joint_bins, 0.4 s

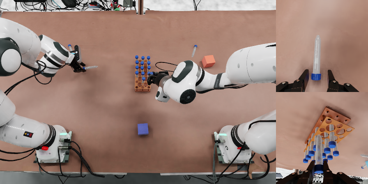R joints 32 5 24 -139 -107 159 -54, 337 -56 176, 61 35 -71, -48 88 1, 20. L joints -16 19 4 -140 -60 156 122, 466 408 27, 5 -36 -93, -98 -19 2, 41. Camera -91 18 1045, 35 1 -94, 0 -100 -1

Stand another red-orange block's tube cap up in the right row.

128 128 128 128 127 128 129 1 126 128 130 128 126 128 129 119
